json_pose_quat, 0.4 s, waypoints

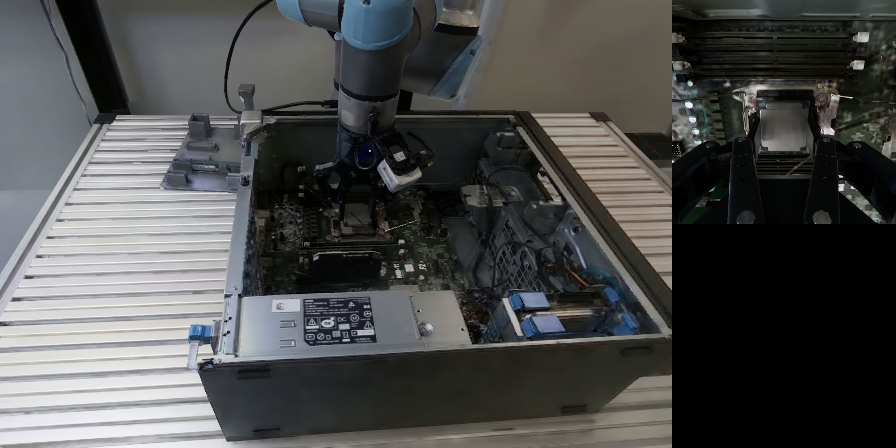R 47 315 52, 0 0 -100, -100 1 0, 44. Camera 142 799 507, -9 -71 -70, -100 9 4
{"arm": {"position": [0.047, 0.315, 0.052], "rotation": [0.001, 0.703, -0.711, 0.002], "gripper": 0.044}}

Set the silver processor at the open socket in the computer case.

{"arm": {"position": [0.045, 0.315, 0.041], "rotation": [0.001, 0.702, -0.712, 0.002], "gripper": 0.004}}
